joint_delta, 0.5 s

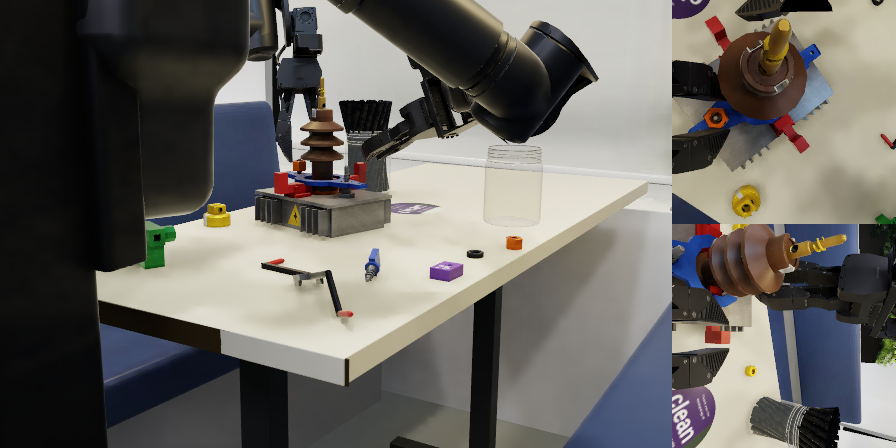R joints -47 -38 49 -92 -39 27 41, 562 11 129, 25 85 -46, 96 -27 2, 26. L joints -85 28 -85 -57 8 -22 -95, 505 131 120, -20 -16 -97, -62 79 0, 32. Camera -680 -699 297, 83 53 -21, 54 -84 0

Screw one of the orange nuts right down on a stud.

R500500500500500500500501 L474629460219552958639507
